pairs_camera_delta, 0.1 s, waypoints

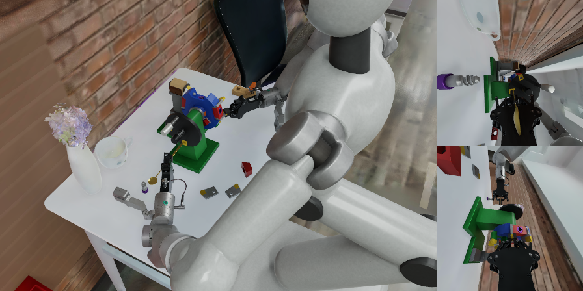R 28 -109 1253, -84 34 -42, 15 -60 -78, 7. L -150 40 1170, 2 -78 63, -4 -63 -78, 2. Camera 983, 0 -68 -73

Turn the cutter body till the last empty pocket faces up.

R: position x=-2 y=+3 z=+3 rotation rx=+0.8 ry=-1.7 rz=+1.5 grip=-7 | L: position x=+0 y=+1 z=+0 rotation rx=+0.0 ry=-0.1 rz=+0.1 grip=-2
